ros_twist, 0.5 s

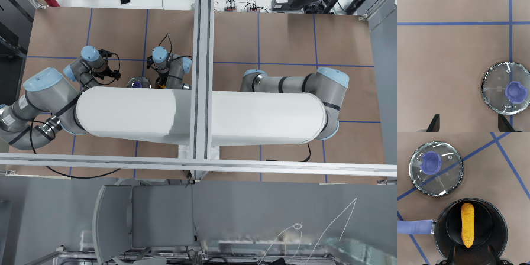R 387 206 165, -1 1 -100, 86 -51 -1, 53. L 385 544 169, 0 0 -100, -1 -100 0, 87. Camera -248 11 1616, 21 -1 -98, 2 -100 1

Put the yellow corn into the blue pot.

right_twist: {linear: {x: 0.001, y: 0.000, z: -0.001}, angular: {x: 0.00, y: 0.00, z: 0.00}}
right_gripper: {position: 0.054}
left_twist: {linear: {x: 0.000, y: 0.000, z: 0.000}, angular: {x: 0.00, y: 0.00, z: 0.00}}
left_gripper: {position: 0.087}
